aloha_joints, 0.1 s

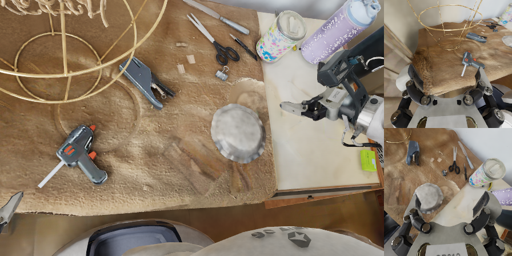R joints -102 -44 104 -124 -37 -25 60, 427 -255 170, 65 48 -59, 65 -75 10, 126. L joints 155 -83 -120 -130 68 -36 4, 251 339 154, 92 -28 -27, -29 -96 1, 126. Camera 148 188 719, 30 -32 -90, -10 -95 30
[2.698, -1.449, -2.102, -2.266, 1.189, -0.620, 0.076, 1.00, -1.778, -0.774, 1.815, -2.161, -0.647, -0.441, 1.045, 1.00]

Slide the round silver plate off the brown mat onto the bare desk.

[2.698, -1.449, -2.102, -2.266, 1.189, -0.620, 0.076, 1.00, -1.663, -0.718, 1.651, -2.126, -0.625, -0.470, 1.116, 1.00]
